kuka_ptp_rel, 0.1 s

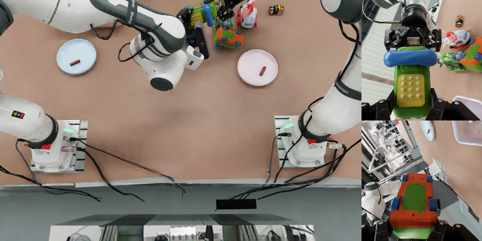R joints 31 24 -16 -115 79 78 -23, 401 -125 286, -53 85 -8, -38 -31 -87, 61. L joints -16 26 -58 -123 117 113 -65, 380 -67 272, 90 -31 -29, -38 -29 -88, 61. Camera -242 -14 1030, 28 0 -96, -2 -100 -1

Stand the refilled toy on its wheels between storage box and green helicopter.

R: PTP_REL {A1 -0.06, A2 -0.02, A3 0.17, A4 -0.03, A5 0.00, A6 -0.09, A7 0.06}
R: GRIP(89.0)
L: PTP_REL {A1 0.11, A2 0.17, A3 -0.14, A4 0.06, A5 0.11, A6 -0.07, A7 0.03}
L: GRIP(20.4)
